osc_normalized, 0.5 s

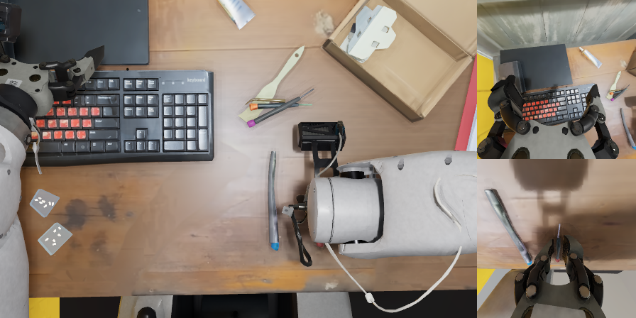R 234 -137 15, -1 0 -100, 2 -100 0, 16. L 450 240 207, 78 -14 -61, -16 -99 3, 121. Camera 290 -6 858, 1 1 -100, 1 -100 -1

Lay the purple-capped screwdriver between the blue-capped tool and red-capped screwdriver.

[0.012, 0.000, 0.022, -0.001, -0.007, 0.000, 0.74, 0.000, 0.000, 0.000, 0.000, 0.000, 0.000, -1.00]
